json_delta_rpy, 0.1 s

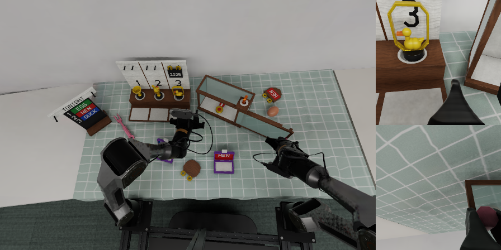R 245 -293 87, 50 -27 -82, 47 88 0, 20. L 393 66 79, 89 -20 -41, -20 -98 6, 41. Camera 0 0 850, 39 10 -91, 2 -100 -9

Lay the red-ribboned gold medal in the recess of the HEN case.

{"right": {"grip": 0.00}, "left": {"position": {"x": -3.2, "y": -22.7, "z": -6.3}, "rotation": {"roll": 0.8, "pitch": -0.5, "yaw": -3.8}}}
